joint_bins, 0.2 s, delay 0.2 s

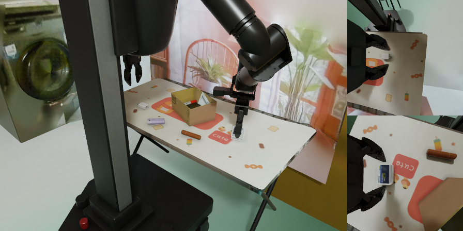R joints -11 -49 50 -92 42 12 60, 291 -301 16, 0 1 -100, 92 40 0, 88. L joints -80 67 -128 -133 -141 -60 6, 205 292 128, -1 1 -100, 100 8 0, 52. Camera -644 -723 672, 66 57 -50, 65 -76 0

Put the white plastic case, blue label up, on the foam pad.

128 128 128 127 128 129 128 189 128 128 128 128 128 128 128 144
